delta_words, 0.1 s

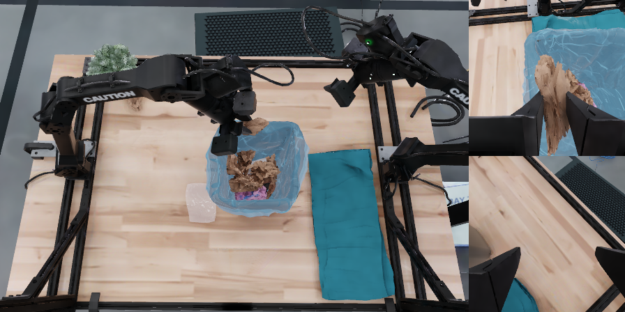R 261 770 472, -44 82 36, 63 0 78, 80. L 34 737 323, 60 80 -6, -11 0 -99, 20. Camera 1019, 1 95 32, 100 -1 0

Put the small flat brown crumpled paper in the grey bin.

R right 0 tipaway 0 close 1 L right 7 down 1 near 32 ccw 1 tipright 1 close 20
